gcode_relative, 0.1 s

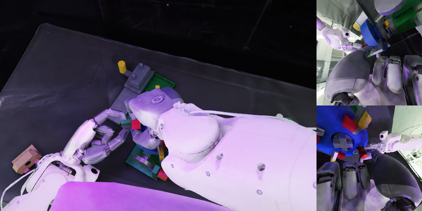R 360 96 241, -5 29 -96, -95 -30 -5, 19, tips -42 -80 197, -40 -106 198, -21 -75 99, -2 -79 92, 15 -87 82. L 370 125 192, 40 -92 3, 92 40 -4, 7, tips -40 89 191, -40 104 193, -20 75 102, 0 77 96, 19 83 84. Camera 187 3 796, 38 9 -92, 24 -97 0

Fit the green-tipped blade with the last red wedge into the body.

T1 G91 G1 X-0.1 Y-0.2 Z-1.1 A0.0 B0.0 C0.0 S0.0
T2 G91 G1 X0.0 Y0.0 Z0.0 A0.0 B0.0 C0.0 S0.0
